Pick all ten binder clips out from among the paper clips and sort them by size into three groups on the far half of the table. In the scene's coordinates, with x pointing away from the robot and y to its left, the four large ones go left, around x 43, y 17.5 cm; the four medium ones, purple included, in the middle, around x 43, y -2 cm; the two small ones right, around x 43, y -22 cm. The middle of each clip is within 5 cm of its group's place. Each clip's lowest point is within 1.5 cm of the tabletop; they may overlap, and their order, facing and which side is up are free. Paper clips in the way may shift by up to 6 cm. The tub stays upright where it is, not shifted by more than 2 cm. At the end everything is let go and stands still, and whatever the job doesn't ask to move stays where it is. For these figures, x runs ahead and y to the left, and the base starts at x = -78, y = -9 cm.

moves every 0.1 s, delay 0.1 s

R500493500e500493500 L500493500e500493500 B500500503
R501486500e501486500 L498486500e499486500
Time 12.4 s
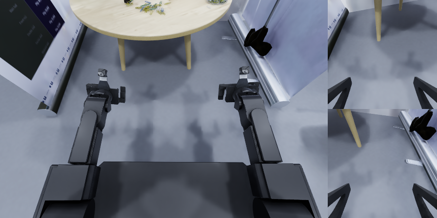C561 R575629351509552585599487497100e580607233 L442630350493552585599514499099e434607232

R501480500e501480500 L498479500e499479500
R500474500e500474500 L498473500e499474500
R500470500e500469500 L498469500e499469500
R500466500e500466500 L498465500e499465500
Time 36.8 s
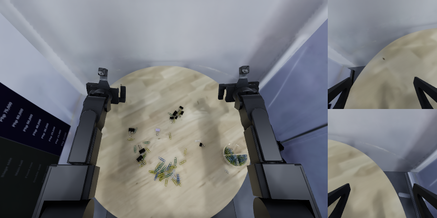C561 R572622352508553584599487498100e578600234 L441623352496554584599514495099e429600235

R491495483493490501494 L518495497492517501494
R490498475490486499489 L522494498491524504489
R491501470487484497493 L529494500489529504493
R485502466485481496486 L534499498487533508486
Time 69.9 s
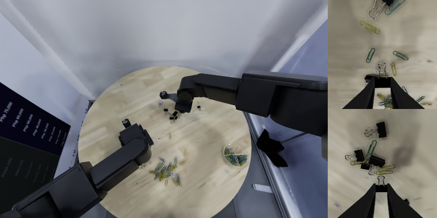C561 R519648334500600499526501597018e577559301 L474647288501600499586500552024e422596246

hold
hold
R497496502501502500490 L495496506500503500490
R495494503500504500490 L491494513500506500490
R488495506500507501504 L479494528500514501490
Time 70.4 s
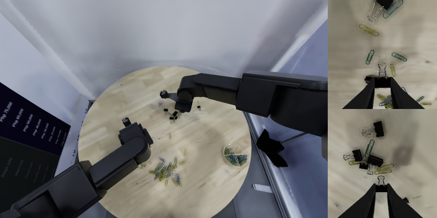C561 R519647335500600499528500596018e576559301 L473646290501600500587500549024e421595247

R483497510501511500500 L473497537500520501490
R476499511500514500500 L460499551501523502490
R467502509499515501490 L452503557500525502490e464464536
R466502510499515501490 L447503560501525504490e465458540
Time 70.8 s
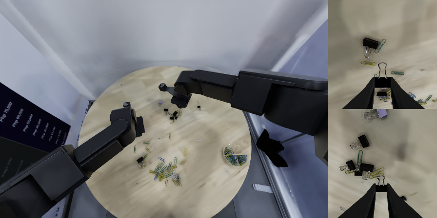C561 R515645340501600501545499589018e573559301 L465644306505600499598495517024e412587256

R471504510499516501504 L443502562502527506490
R476511508499515500500 L454512549499523504490
R479517505498513500500 L457519542498519505490
R483523500498509500490 L466524526497512504490
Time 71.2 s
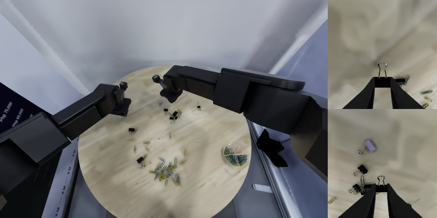C561 R506645346500600502563499578017e562560302 L450644330503600502597497476024e402573270

R488525499499506499490 L472525518498505504490
R495523496498504498504 L486524504497502502490
R498519494498502499500 L496521497497500501490
R498515494 L507515497
